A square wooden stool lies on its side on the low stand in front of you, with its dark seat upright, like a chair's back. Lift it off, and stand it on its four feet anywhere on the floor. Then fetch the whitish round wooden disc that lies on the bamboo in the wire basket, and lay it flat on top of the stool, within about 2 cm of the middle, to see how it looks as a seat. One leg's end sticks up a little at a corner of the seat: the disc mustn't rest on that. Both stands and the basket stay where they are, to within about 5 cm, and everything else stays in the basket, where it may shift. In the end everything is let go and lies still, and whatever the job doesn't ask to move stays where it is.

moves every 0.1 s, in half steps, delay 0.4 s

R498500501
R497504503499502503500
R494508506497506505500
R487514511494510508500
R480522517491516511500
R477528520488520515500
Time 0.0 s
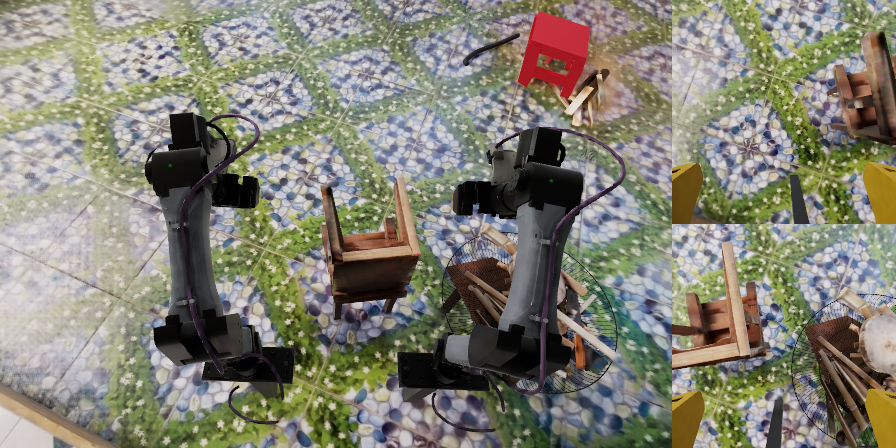C559 R582659360501587549600501496093 L446663366504588548600499494093

R476532523487526517500
R474536524485530518500
R470540525482536517500
R466544524480540517500
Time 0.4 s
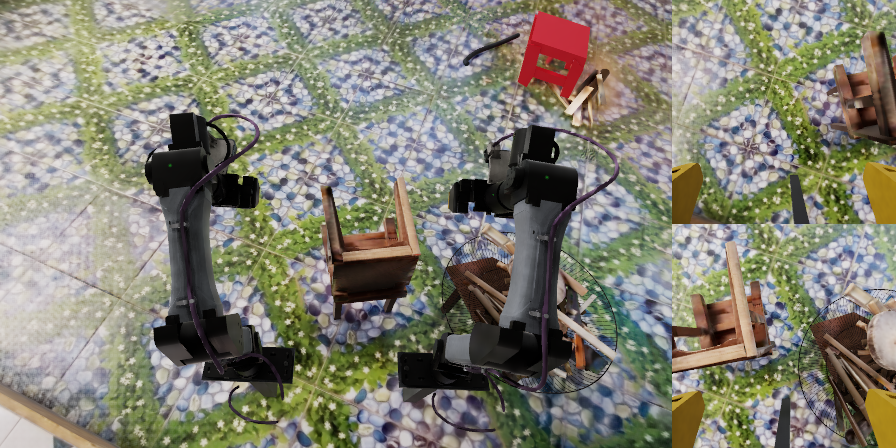C559 R579660362499588547600505493093 L446663366504588548600499494093

R464548525480544515500
R463550521479548513500
R460552520477550512500
R458556519476554510500
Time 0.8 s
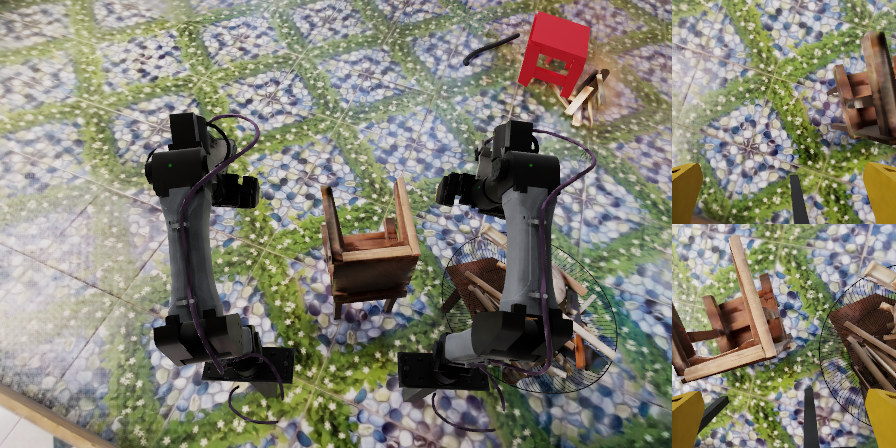C559 R574665366495591540597514481093 L446663366504588548600499494093

R455558515475556508500
R451560512476556504500
R450562508475558502500
R451564504476560498500
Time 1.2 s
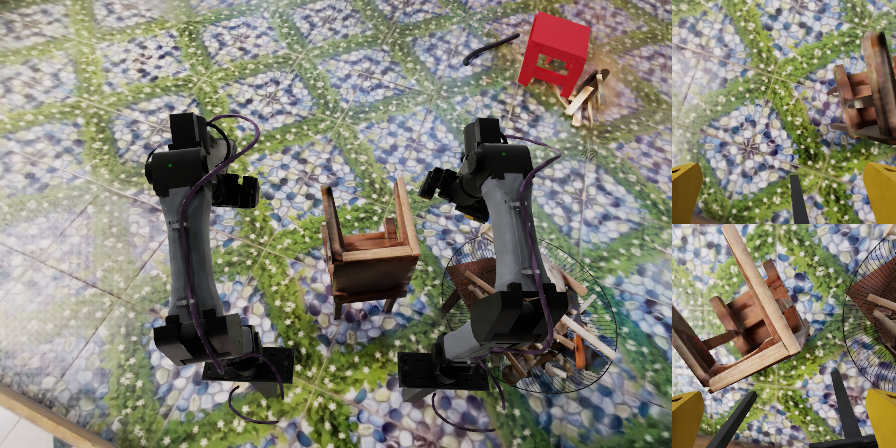C559 R566673370493595531590519462093 L446663366504588548600499494093

R453564499475560496500
R454564494478560491500
R455562492479560488500
R458562487480558486500
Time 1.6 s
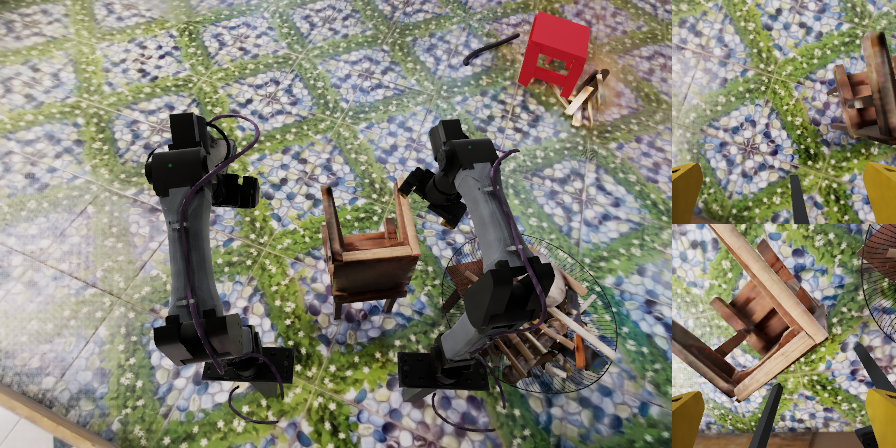C559 R555681372494598520578517440093 L446663366504588548600499494093

R461562484482558483500
R464560481483556480500
R466558475485554480500
R472556474486550477500
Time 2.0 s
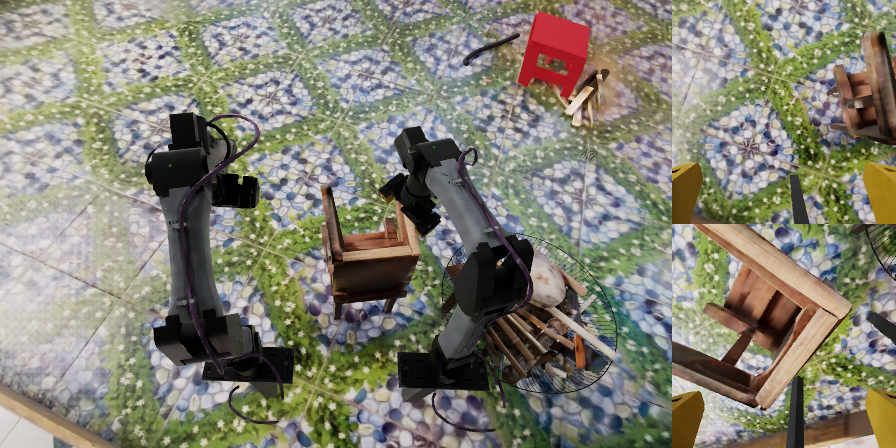C559 R545690373498599511561510421093 L446663366504588548600499494093

R478552472488546477500
R482548472490544476500
R487546473490540476500
R491540473492536475500
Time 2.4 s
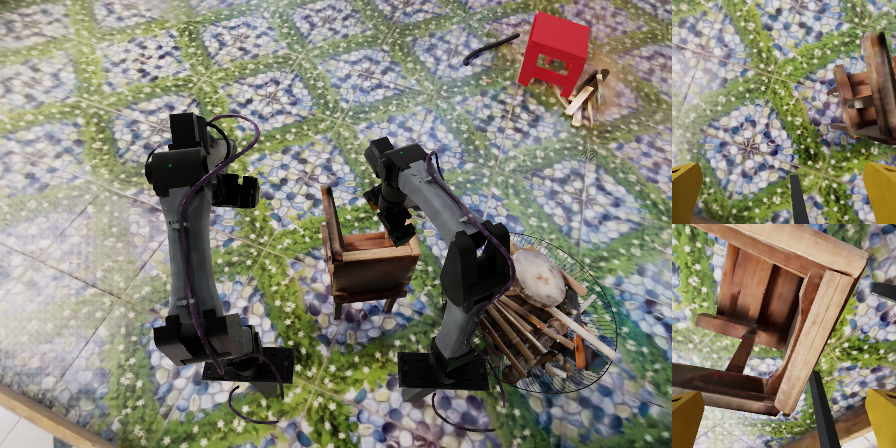C559 R535699372504600504542502409093 L446663366504588548600499494093

R497536473492530477500
R502530474495526479500
R509524476493520479500
R514520480494514481500
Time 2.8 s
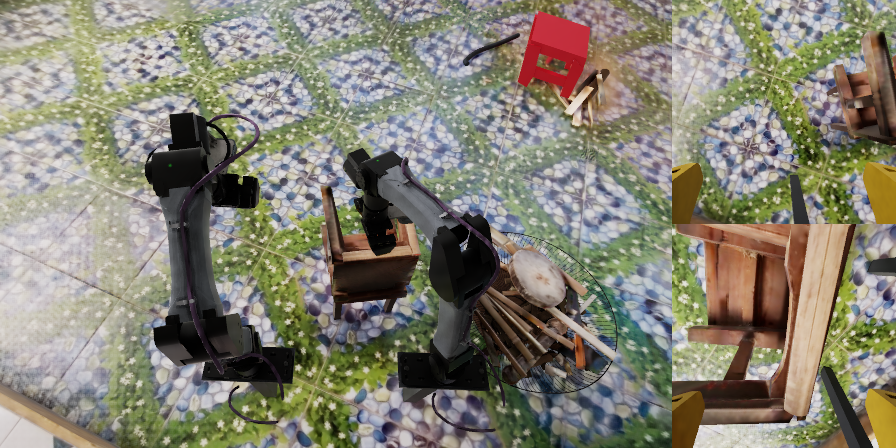C559 R528705369509600499524497403093 L446663366504588548600499494093

R520516483492510482500
R520512485492506484500
R521510482492502484500
R521510482492502484500
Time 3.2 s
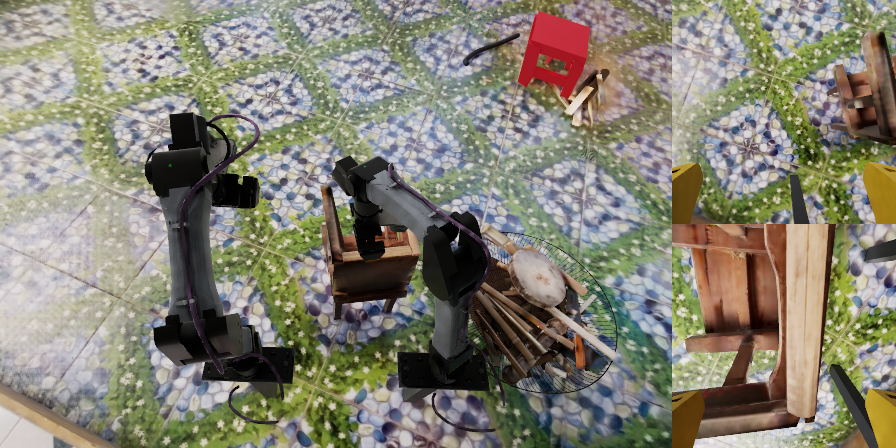C559 R525708368512599498513496401093 L446663366504588548600499494093

R521510482492500484500
R520508483491500486500
R517506482492500488500
R515500482493500492500
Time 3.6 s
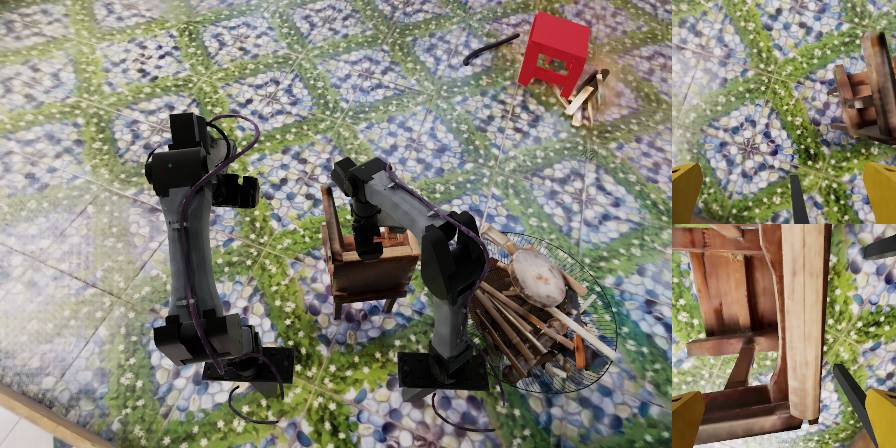C559 R525709368513599498510496401093 L446663366504588548600499494093

R510498486494500494500
R506498492
R501498497
hold
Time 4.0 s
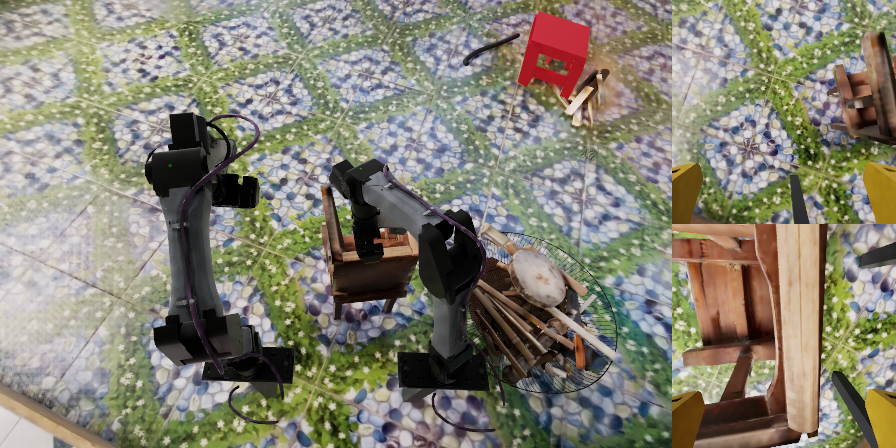C559 R526710367517598496510494401093 L446663366504588548600499494093

R497498503
R497496503
R497496503
R497496503
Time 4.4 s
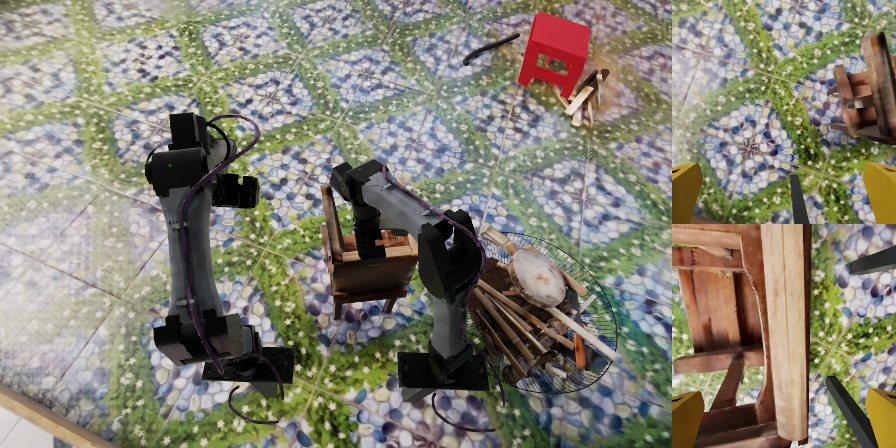C559 R528711365520598493510491401093 L446663366504588548600499494093

R497496503
R497496503
R497496503
R497496503
R497498503
R497498503
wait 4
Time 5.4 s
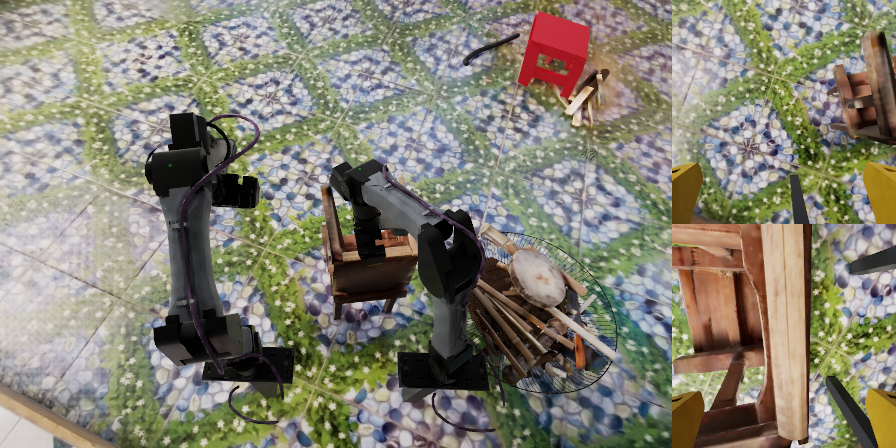C559 R528710366520598494510492401093 L446663366504588548600499494093

hold
R505528496497500497500
R513556494493500492500
R518584490489498487500
R524602490488498483500
R521592495494498487500
R517578501499498492500
R515560506
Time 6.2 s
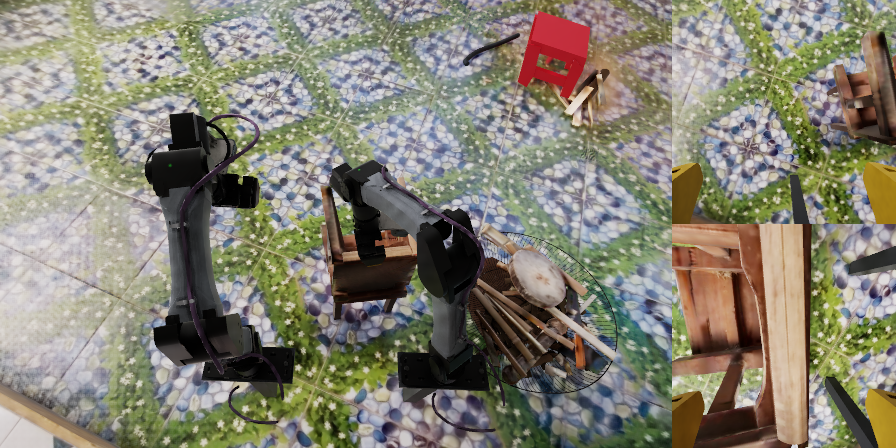C559 R528713365522597491509489401093 L446663366504588548600499494093

R515554506
R513540506
R512530504
R510520505
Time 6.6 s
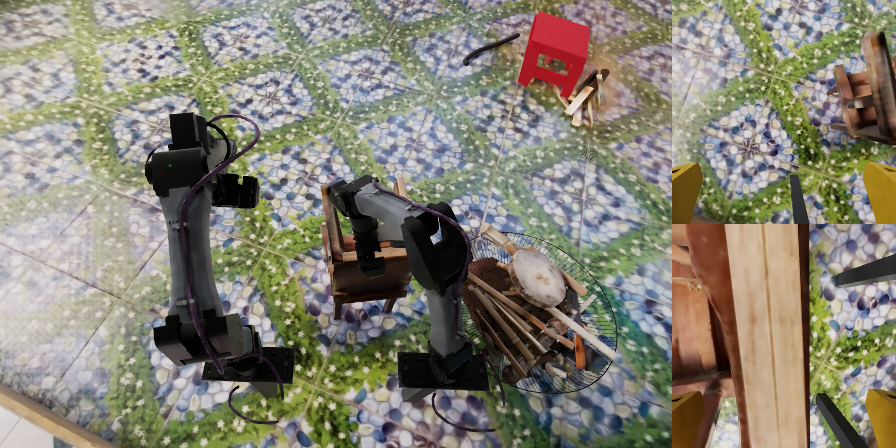C559 R530725363528595485509482402093 L446663366504588548600499494093

R511518501
R513516500499498496460
R514516497499498496460
R512514498499498498460
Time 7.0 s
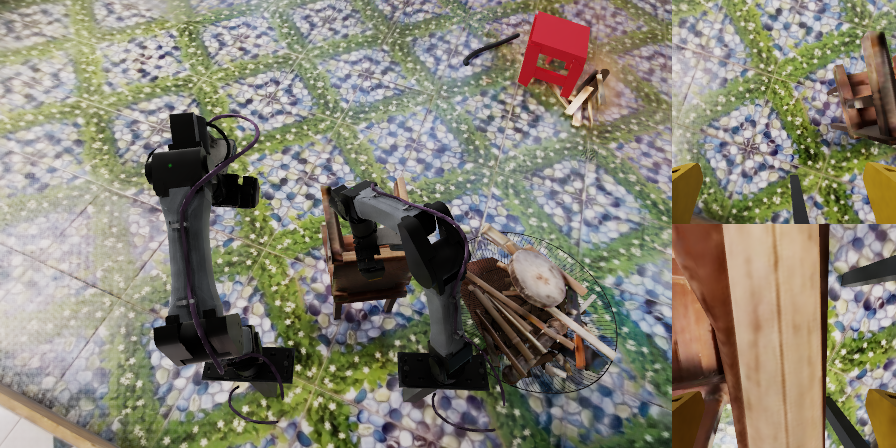C559 R530729363527595486509483402093 L446663366504588548600499494093

R508510499499500498460
R505504503500500500460
R504502501498500501460
R504502501498500501460
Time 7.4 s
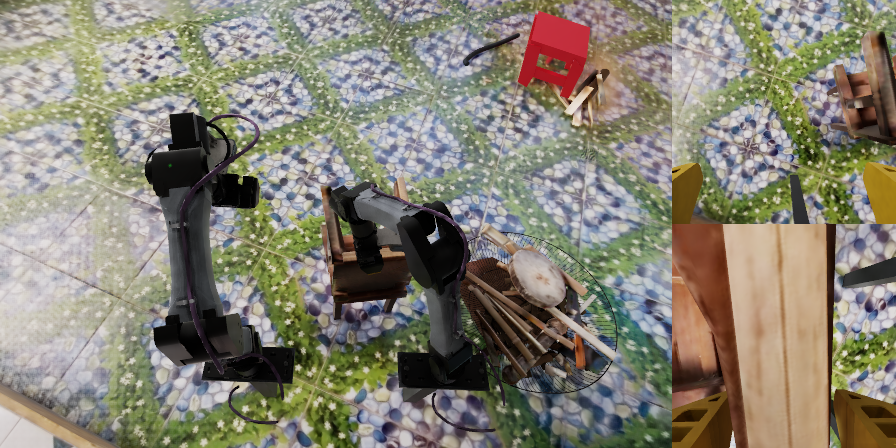C559 R531731363528595487509484402049 L446663366504588548600499494093

R504502501498500501460
R503488503
R504474505
R501450516497496499490
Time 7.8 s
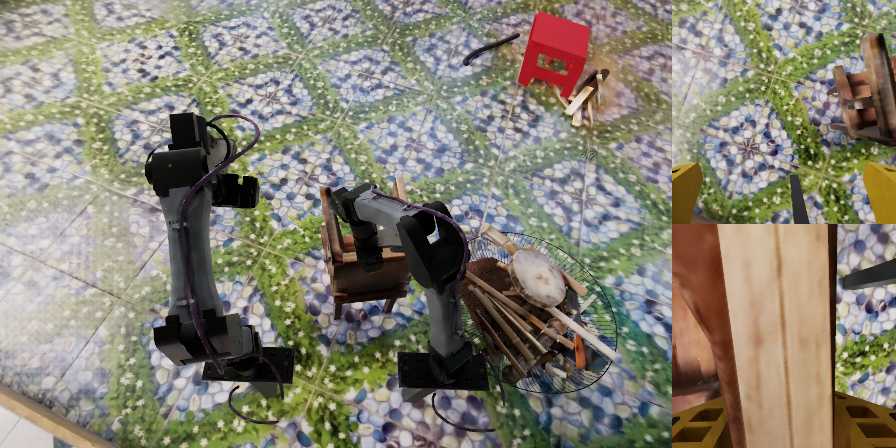C559 R531731363529595487509484402040 L446663366504588548600499494093

R496426527496492499490
R489404537495486497490
R482386542497482499490
R474390536500468500490
R470398529504458499490
R471416520505450496490
R472428516504446492490
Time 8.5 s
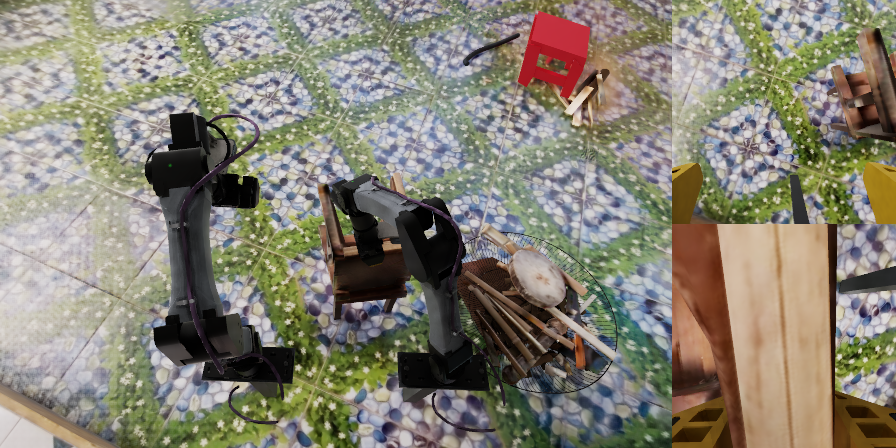C559 R531728367530594484514479403040 L446663366504588548600499494093

R466432518506442492490
R461428522507442496490
R460424531512442498490
R459420535515442499490
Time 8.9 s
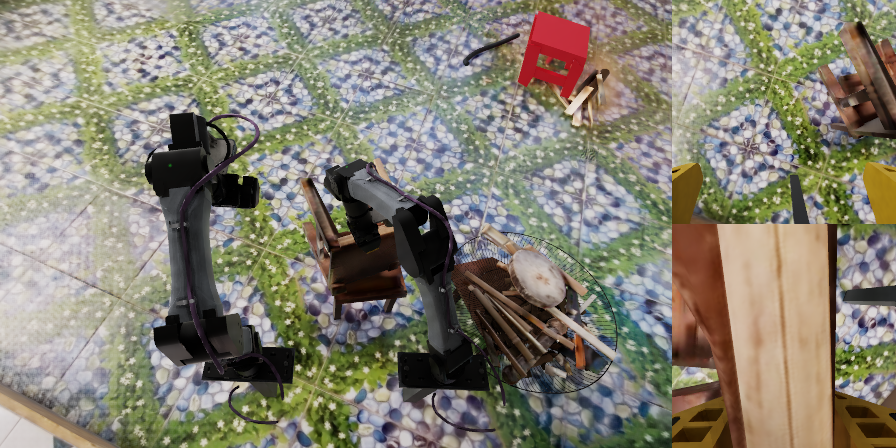C559 R527723373529595487529478407040 L446663366504588548600499494093

R460420537517442501490
R457422536517442501490
R453422537517442501490
R448424541518440502490
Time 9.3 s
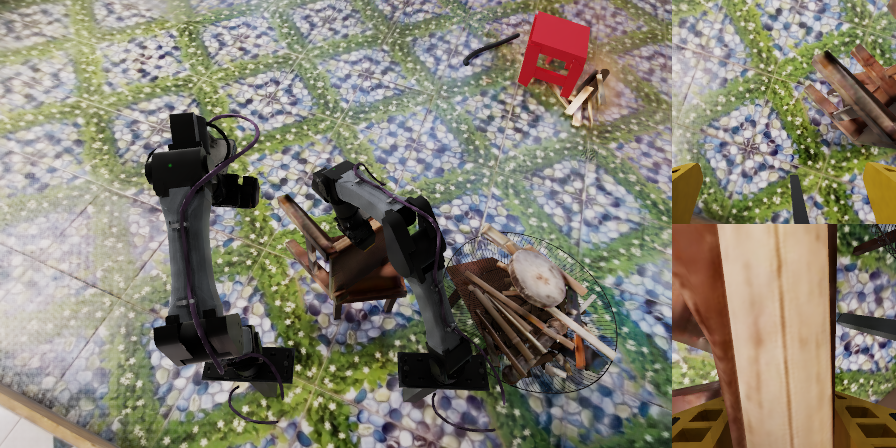C559 R522723375534594492556473422040 L446663366504588548600499494093

R445424544519440506490
R443422545520440508490
R440420548522442509490
R435420551523442511490
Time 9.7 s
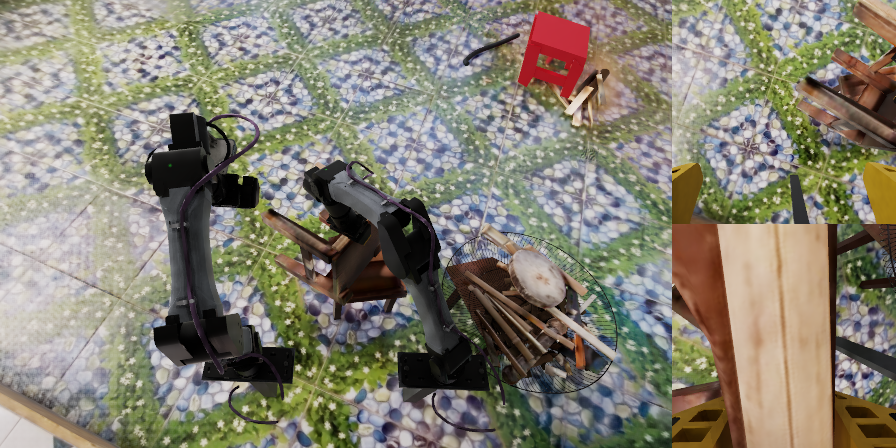C559 R518722377536593500576471442040 L446663366504588548600499494093

R431420553523440511490
R429420552523440513490
R427418552524440515490
R426416550524440515490
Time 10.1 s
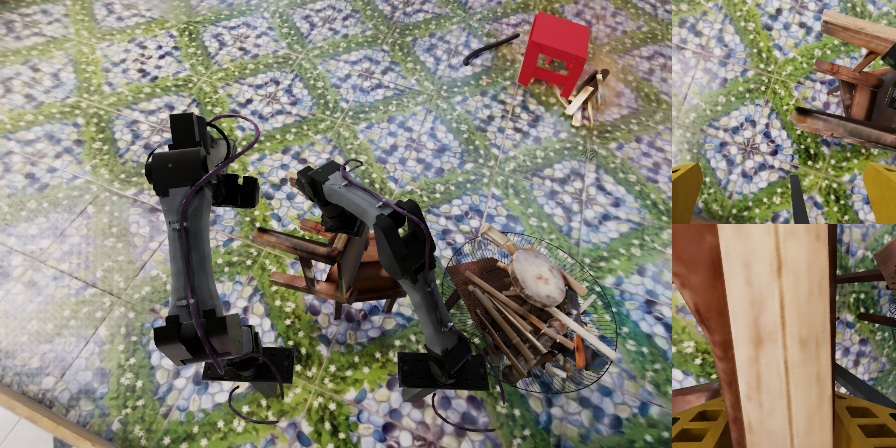C559 R515722380535593507589469467040 L446663366504588548600499494093

R426414550524444515490
R427414548525450517490
R431414545525456519490
R439414539525470519490
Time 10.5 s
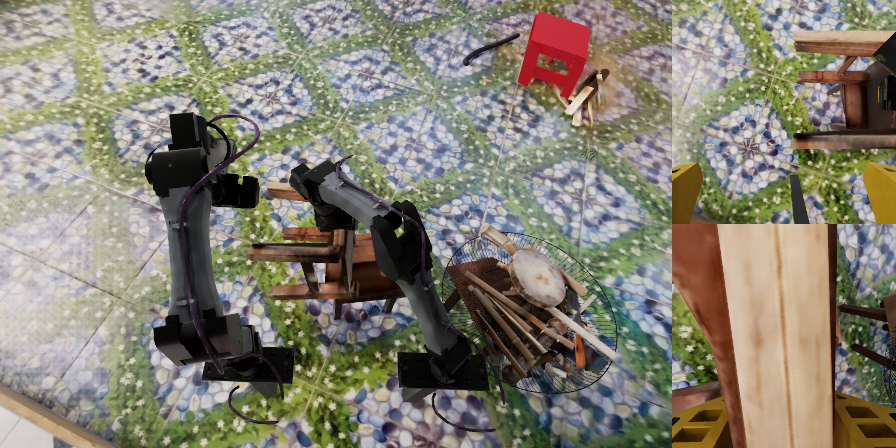C559 R510722383531594514595469494040 L446663366504588548600499494093

R441412537525474519490
R438412536526476521490
R434412537527474523490
R432410538525474523490
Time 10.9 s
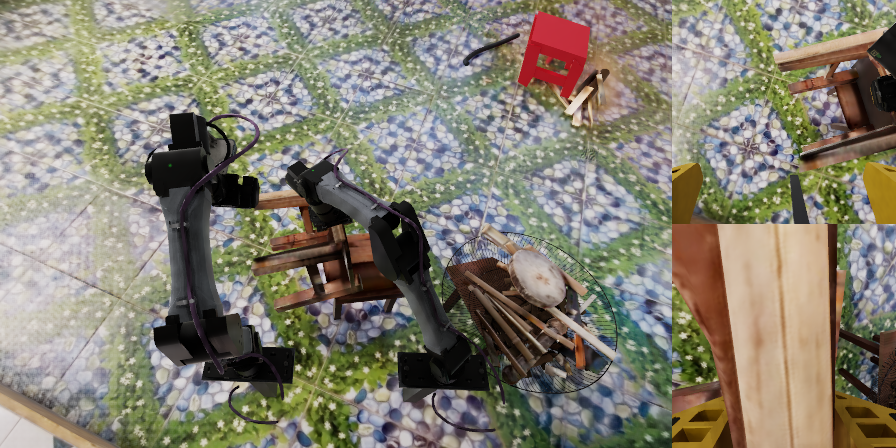C559 R507722386527594519594470517040 L446663366504588548600499494093

R434410535525476523490
R437410532525484523490
R441410526525490525490
R444412523525494525490
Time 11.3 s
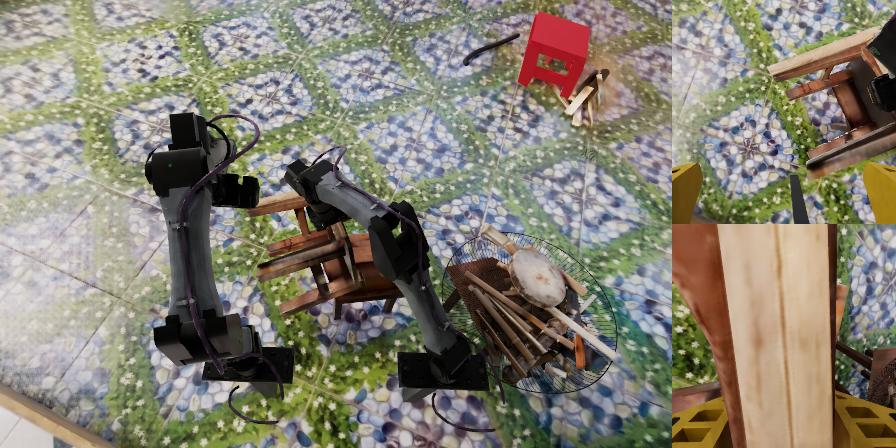C559 R505722388525594521591469528040 L446663366504588548600499494093

R444412521525496525490
R446412520525498525490
R448412522523498524490
R460418520520500523490
